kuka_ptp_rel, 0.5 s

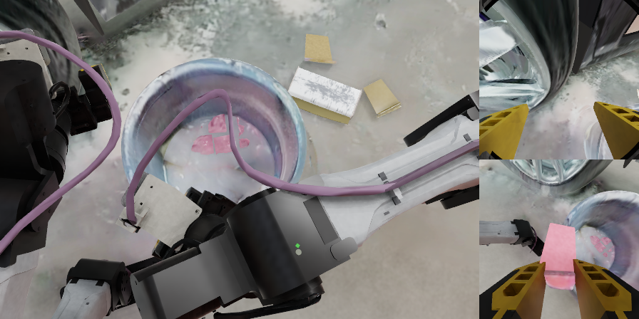R joints 97 80 92 -80 28 47, 43 61 277, 44 39 -81, 69 -73 2, 34. L joints -23 53 64 -48 -18 -13, 273 168 296, 82 -2 -57, -2 -100 1, 94. Camera -34 6 796, 25 -9 -96, -31 -95 1

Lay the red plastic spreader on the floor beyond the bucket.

R: PTP_REL {A1 2.75, A2 6.44, A3 -4.12, A4 13.79, A5 7.74, A6 10.13}
R: GRIP(23.1)
